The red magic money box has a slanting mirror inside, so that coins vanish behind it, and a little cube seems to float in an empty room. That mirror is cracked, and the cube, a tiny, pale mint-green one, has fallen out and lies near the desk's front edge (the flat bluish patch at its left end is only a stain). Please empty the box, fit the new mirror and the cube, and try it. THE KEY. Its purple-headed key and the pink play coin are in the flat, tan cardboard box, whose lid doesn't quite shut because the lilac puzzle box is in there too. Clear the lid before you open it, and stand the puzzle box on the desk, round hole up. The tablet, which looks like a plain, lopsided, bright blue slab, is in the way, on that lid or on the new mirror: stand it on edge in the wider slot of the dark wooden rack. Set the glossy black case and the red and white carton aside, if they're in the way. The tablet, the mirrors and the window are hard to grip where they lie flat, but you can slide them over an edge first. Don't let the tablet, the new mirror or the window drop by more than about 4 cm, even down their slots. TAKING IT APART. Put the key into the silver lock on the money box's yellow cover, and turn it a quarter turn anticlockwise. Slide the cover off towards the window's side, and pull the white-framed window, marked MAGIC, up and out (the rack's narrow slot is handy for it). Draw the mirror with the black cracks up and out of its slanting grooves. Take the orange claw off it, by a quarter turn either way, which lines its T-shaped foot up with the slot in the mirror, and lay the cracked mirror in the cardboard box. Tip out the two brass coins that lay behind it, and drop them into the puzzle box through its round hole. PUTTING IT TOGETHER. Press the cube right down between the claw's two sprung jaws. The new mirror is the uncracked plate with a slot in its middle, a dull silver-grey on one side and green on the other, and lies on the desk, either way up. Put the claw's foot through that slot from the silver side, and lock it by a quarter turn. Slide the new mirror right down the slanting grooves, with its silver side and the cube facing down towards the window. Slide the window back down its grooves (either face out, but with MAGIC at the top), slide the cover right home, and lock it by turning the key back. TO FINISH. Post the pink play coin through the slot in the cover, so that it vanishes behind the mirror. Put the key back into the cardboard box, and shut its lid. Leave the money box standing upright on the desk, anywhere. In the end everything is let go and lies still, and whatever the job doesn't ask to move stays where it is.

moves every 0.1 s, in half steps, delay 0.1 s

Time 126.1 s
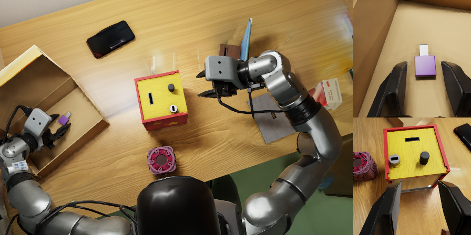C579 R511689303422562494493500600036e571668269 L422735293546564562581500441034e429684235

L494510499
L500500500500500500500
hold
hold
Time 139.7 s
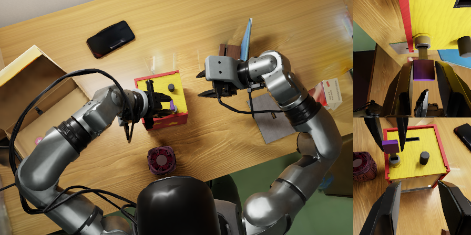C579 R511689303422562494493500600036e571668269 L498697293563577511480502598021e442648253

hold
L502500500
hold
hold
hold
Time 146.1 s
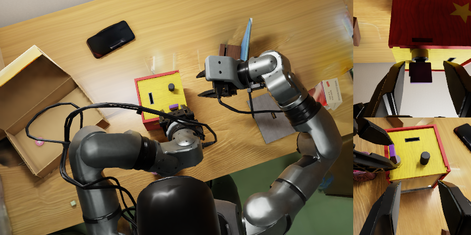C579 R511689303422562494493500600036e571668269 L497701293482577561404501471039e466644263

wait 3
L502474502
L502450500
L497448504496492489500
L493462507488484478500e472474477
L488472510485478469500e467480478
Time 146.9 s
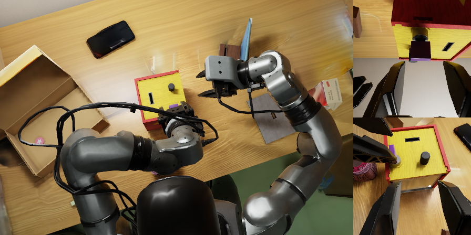C579 R511689303422562494493500600036e571668269 L496693294484579559406506466039e462641261

L490476508484478467500
L490482508484476467500
L490482510484478467500
L490486512483478469500
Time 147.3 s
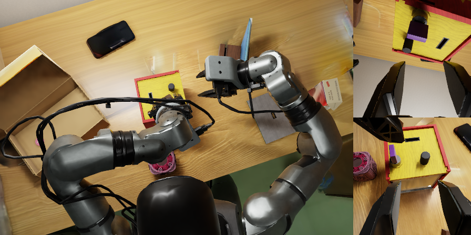C579 R511689303422562494493500600036e571668269 L494690296491586549414518452039e456640258

L490486512483478469500
L494488513484478467500
L491488515484476467500
L493490515484476467496e483504493
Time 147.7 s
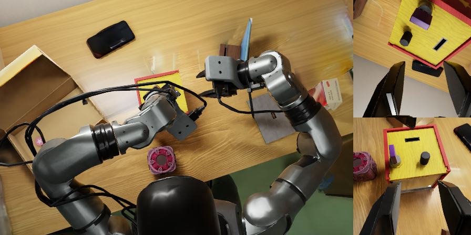C579 R511689303422562494493500600036e571668269 L491688298501592539427527438039e451643257

L493490515484478467500e485504493
L493494515482478466500
L493496517482476466500
L495496517484476465500
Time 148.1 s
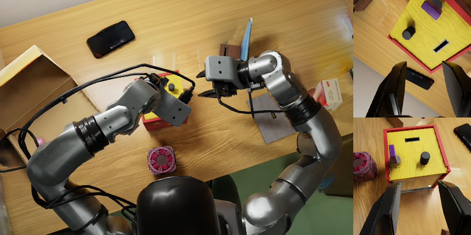C579 R511689303422562494493500600036e571668269 L489688300513594530443532424036e448645256

L497496518484478465500
L499498516484478465500
L501498518484478465500
L501498518486478465500
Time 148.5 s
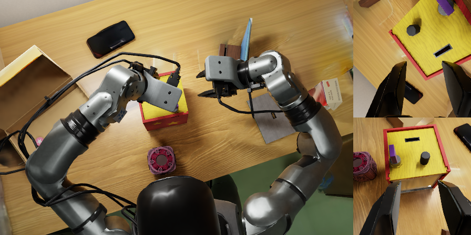C579 R511689303422562494493500600036e571668269 L487690303530593521465531412036e446649257

L501500518486478465500
L503500519486478465495
L505502519484478465495
L504502521484478465500
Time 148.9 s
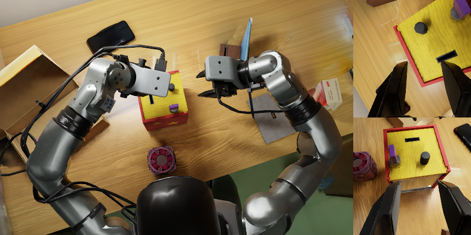C579 R511689303422562494493500600036e571668269 L486692306542589517482527405032e444653258

L507504519484478463500
L509504520486478463500
L511504520486480463500
L513504521486480465500
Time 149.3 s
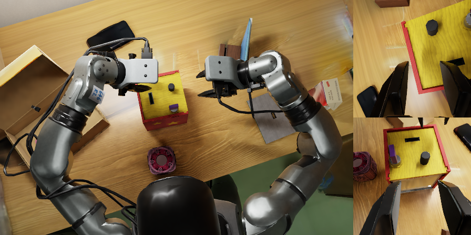C579 R511689303422562494493500600036e571668269 L485695309557581515501517402031e444658259

L512504522486480465500
L510506522486478465500
L509504520488478465500
L510496514492486474500
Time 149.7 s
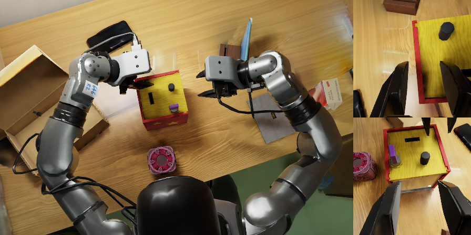C579 R511689303422562494493500600036e571668269 L486699312569571516517505402031e444664260

L511496508499494486500
L511498506503500492500
L509502504503502494500
L509496504
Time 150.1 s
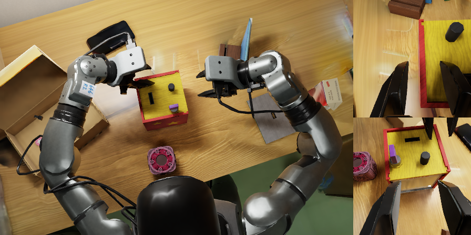C579 R511689303422562494493500600036e571668269 L486701314573566517523500403031e444666260

L510496502
L510498502
L510502500
L510502502
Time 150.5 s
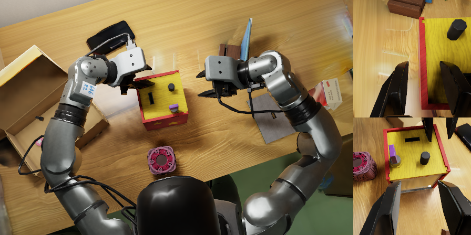C579 R511689303422562494493500600036e571668269 L486703314574565517523500403031e445668261

L508498501
L508494503
L508492501
L508492501502502498468
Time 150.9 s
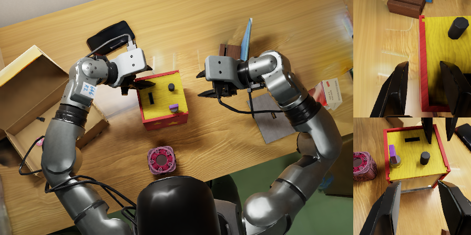C579 R511689303422562494493500600036e571668269 L486704314574565517523500403031e445668261

L506492501502502498468
L506492501502500498483
L506492501502502498494
L506492501502500498494
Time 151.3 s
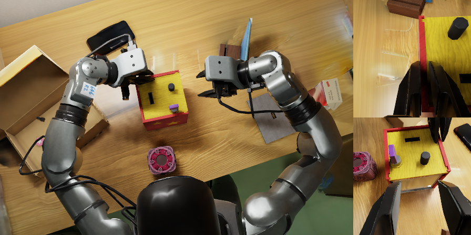C579 R511689303422562494493500600036e571668269 L486704314574565517522500403007e445668261

L506492503502500498493
L506492501
L506492503
L506492503
L506494503
L506492501
L506492501
L506492501
L506492503
L506492503
L506492503
L506492503
L506492501
L506494501
L506494501
L506492503
L506494503
L504494503
L506492503
L506492501
L506494501
L506494501
L506494503
L506494503
L504492503
L506492503
R494502501e495500503 L506494501
R477508506498494500500e481496515 L506494501
R455518510497486495500e462490530 L506494501
R443526512498482489500e445482537 L506492503
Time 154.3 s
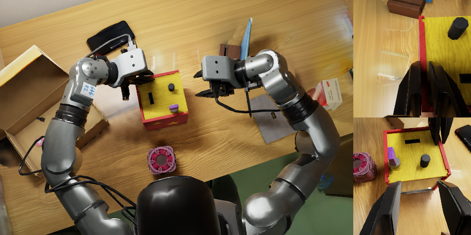C579 R508689304422562492490500599036e569667271 L486704314574565517522500403007e445668261

R445534513501482484500e441478534 L506494503
R457534513503486482500e446478527 L504494503
R474526512503492484500e463482516 L506494503
R493516507502498490500e482490507 L506494503
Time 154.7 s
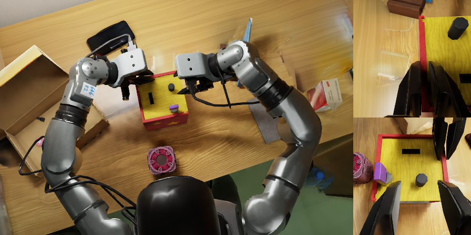C579 R498694306430570484478500598036e560664276 L486704314574565517522500403007e445668261

R499506504 L506494501
L506494501
L506494501
L504494503
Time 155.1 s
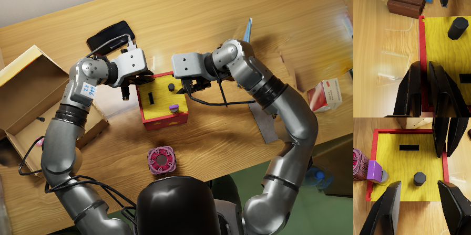C579 R498695306431571484478501598036e558663277 L486704314574565517522500403007e445668261

L506494503
L504494503
L506494501
L506494501
L506494503
L506494503
L506494503
L506494501
L506494501
L506494501
L504494503
L506494503
L504494503
L506494501
L506494501
L506494503
L504494503
L504494503
L506494501
L506494501
L506494501
L504494503
L504494503
L506494503
L506494501
L506494501
L506494501
L504494503
L504494503
L504494503
L506494501
L506494501
L506494501
L504494503
L504494503
L504494503
L506494501
L506494501
L506494501
L504494501
L504494501
L504494501
L504494503
L504494503
L504494503
L504494501
L504494501
L504494501
R494512499 L504494501
R490522498 L504494501
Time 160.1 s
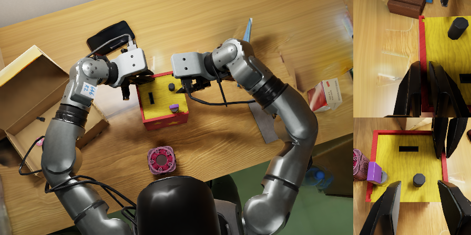C579 R498695306431571485478500598036e558663277 L486704314574565517523500403007e445668261

R488532500498498500500 L504494501
R492528501 L504494501
R491528503 L504494501
R494532501 L504494501
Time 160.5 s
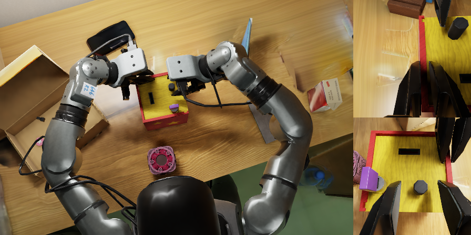C579 R495699306431570483477501597036e556665278 L486704314574565517523500403007e445668261

R496526501 L504494501
R500514502 L504494501
R502506502 L502494500
R502506500500500498464 L502494500
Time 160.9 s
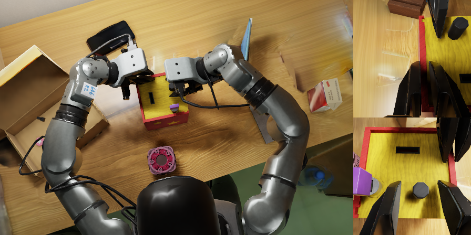C579 R494701306431570483477501597036e555666278 L486704314574565518523500403007e445668261

R502506500500500498464 L502494500
R504504501500500498479 L502494500
R504504501500500498486 L502494500
R502504500500500498486 L502494500
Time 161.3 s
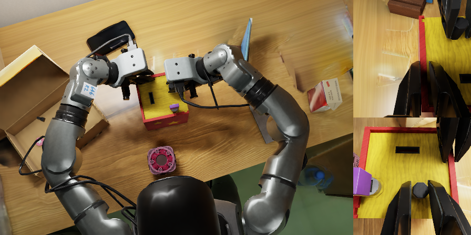C579 R494701306431570483477501597015e555666278 L486704314574565518523500403007e445668261

R504504501500500498486 L502494500
R516504503 L502496500
R528504505 L502496500
R537504509 L502496500
R535506510
R539506511 L492500499
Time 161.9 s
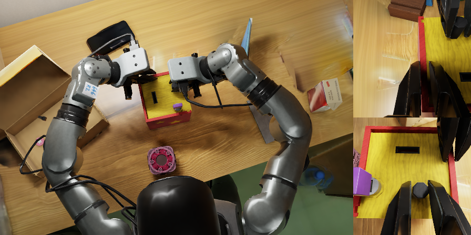C579 R498701307431570483476500597015e557666277 L488703314575564518523501403007e445668261

R535508508 L492500499
R541508509 L494500499
R533506508 L494500499
R533506508 L494500499
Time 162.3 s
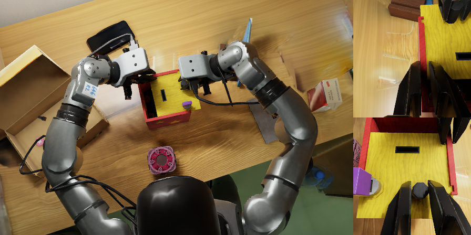C579 R502701308431570483476500597015e559666276 L488703314575564518523501403007e445668261

R537508509 L494500499
R541508509 L494500501
R535506508 L494500501
R535506508 L494500499
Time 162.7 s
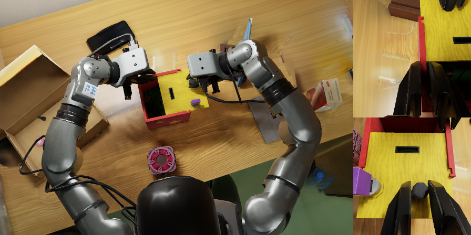C579 R507701309430570483476500597015e561666276 L487703314575564518523501403007e445668261

R537506507
R539506507
R533506506
R533506506
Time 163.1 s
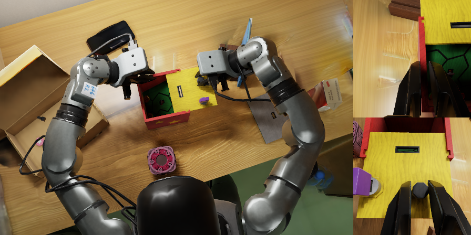C579 R512701310431570484477500597015e563666275 L487703314575564518523501403007e445668261

R535506506
R539506507e509490495
R533506506e507490497
R536508504
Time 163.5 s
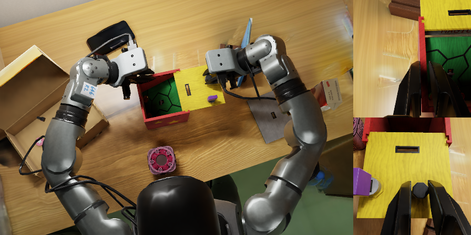C579 R517701311431571484476499597015e563666274 L487703314575564518523501403007e445668261

R534506504
R539506507
R533506506
R522504502
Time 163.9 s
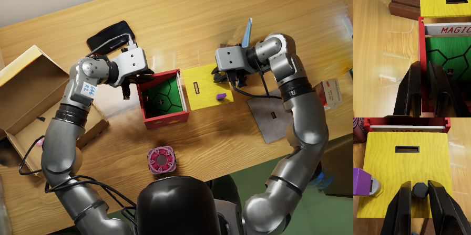C579 R522702313431571484477499597015e564665274 L487703314574564518523501403007e445668261

R511502498
R512508488 L500500500500500502514
R520514481498502498490 L500500500500500502511
R521518475 L500502500500500500508
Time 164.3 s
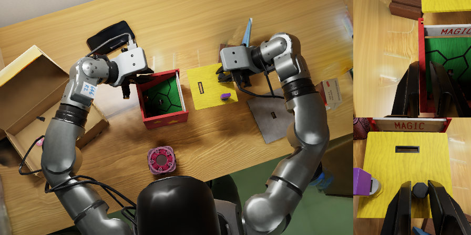C579 R526703312432571484477500597015e566665273 L487702315574564519523502403017e445668261

R517518475500502500490 L500508498
R514516480e524488482 L500508498
R510516477e519486485 L499510496
R507520473 L499510496
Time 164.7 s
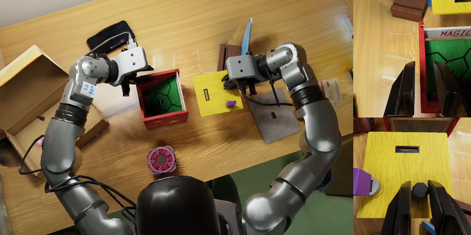C579 R528705308432572486478499598015e570665270 L487702315574564519523503403017e445667261

R508524469 L501510496
R504520476 L501510496
R504520478 L501514496
R506520477 L502518498
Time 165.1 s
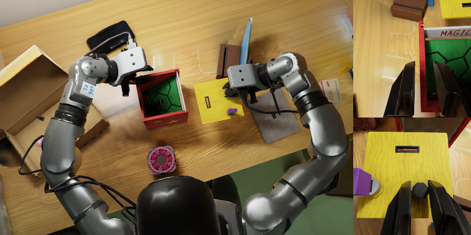C579 R529708304432572485478499597015e573664267 L487701315574564519523503403017e445667261

R509524471 L502520498
R507522471 L502522498
R507524471 L501522496
R509524471 L503524496
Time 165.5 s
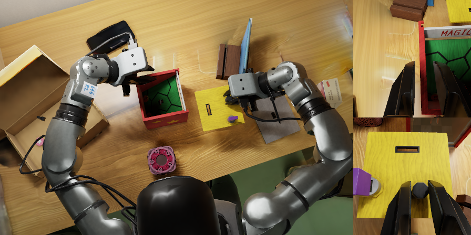C579 R530711300432571485478500598015e576664265 L487702315575564519522503403017e445668261

R509524471 L502524498
R509522471 L500524498496498499500
R509524471 L498520498
R509524471 L501518496
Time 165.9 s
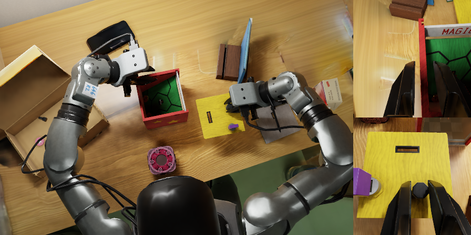C579 R531714296431571485478499598015e578664262 L487704315575564519522503402017e445669261

R508526469 L500514498
R508526469 L501514496
R508526469498498500490 L501514496
R508524469 L501514496
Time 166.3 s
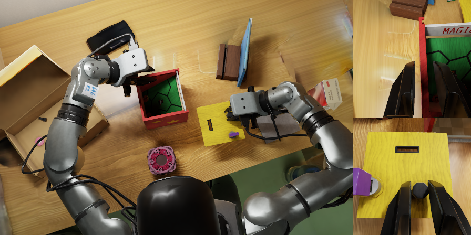C579 R531718291431571485478499597015e580664260 L487704315575564519522503403017e445669261

R510524467 L499514496
R510524467 L501514496
R506526468 L501514496496498501482
R502526468 L499514496496498501482
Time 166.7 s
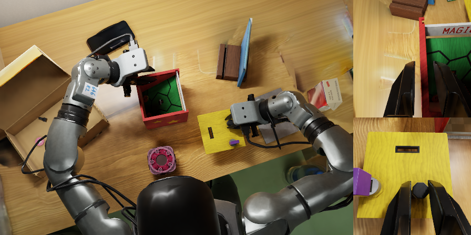C579 R532721287431571485477499597015e581664258 L487704315575564519522503403012e445669261

R502526466 L501514496494498501494
R502524464 L498514498494498501493
R500524464 L498514498494498501493
R500526464 L501514496
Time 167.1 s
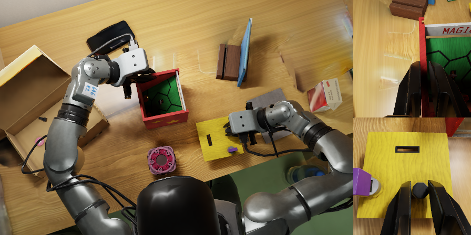C579 R531724282431571485477498597015e582664257 L487704315575564519522503403007e445669261

R500526464 L501514496
R502524466 L501514496
R503528474 L501514496
R505530483 L501514496
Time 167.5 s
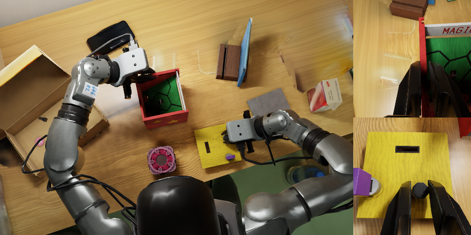C579 R530728278431571485477498597015e582666256 L487704315575564519522503403007e446669261

R506534487 L501514496
R508534491 L501514496
R508526489494502497526 L501514496
R508516489494502497526 L501512496
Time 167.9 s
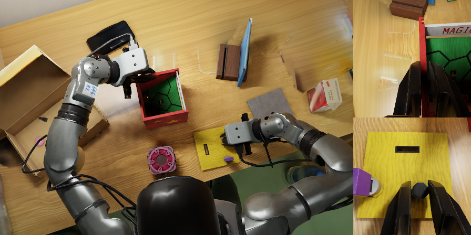C579 R530732277431571485477498597017e582668257 L487704315575564519522502403007e446669261

R508512489494500497520 L501512496
R508510489 L501512496
R508510487 L501512496
R508508487 L501512496
